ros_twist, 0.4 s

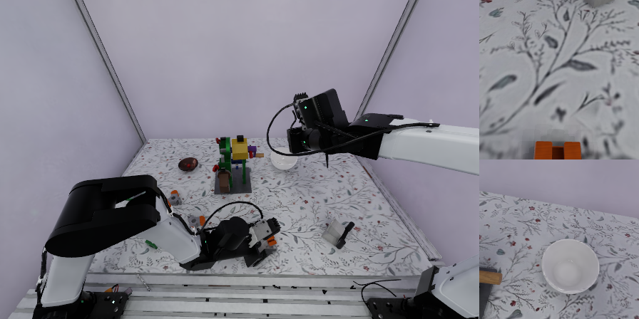R 391 -162 273, 84 9 -54, 17 -98 10, 48. L 177 -74 17, 32 -80 -50, -94 -35 -5, 57. Camera -74 2 598, 74 3 -67, 2 -100 -2

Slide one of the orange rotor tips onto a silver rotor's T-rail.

right_twist: {linear: {x: 0.000, y: 0.000, z: 0.000}, angular: {x: 0.00, y: 0.00, z: 0.00}}
right_gripper: {position: 0.049}
left_twist: {linear: {x: 0.000, y: -0.001, z: 0.001}, angular: {x: 0.00, y: 0.00, z: 0.00}}
left_gripper: {position: 0.017}
